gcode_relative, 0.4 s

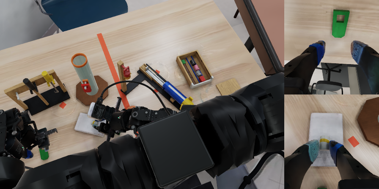R 242 116 38, 43 63 -64, 83 -56 0, 15. L 214 307 43, -17 2 -99, 2 -100 -3, 38. Camera -46 67 798, 39 -16 -91, -37 -93 0

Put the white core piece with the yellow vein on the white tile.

T1 G91 G1 X0.7 Y1.7 Z-6.2 A0.1 B-0.1 C0.2 S0.0
T2 G91 G1 X0.0 Y0.0 Z0.0 A0.0 B0.0 C0.0 S38.6
